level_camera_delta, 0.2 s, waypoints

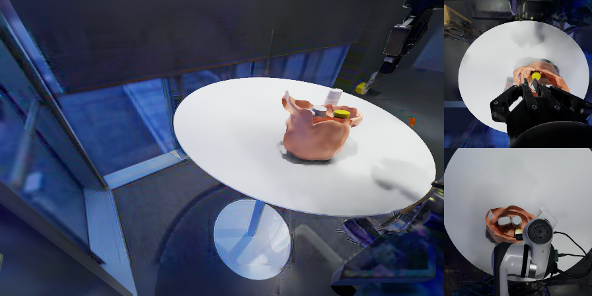R 411 109 460, -1 100 1, -84 -1 -55, 23. Camera 342, 2 63 77, 100 -3 0

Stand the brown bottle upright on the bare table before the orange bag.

R456543498499518498538
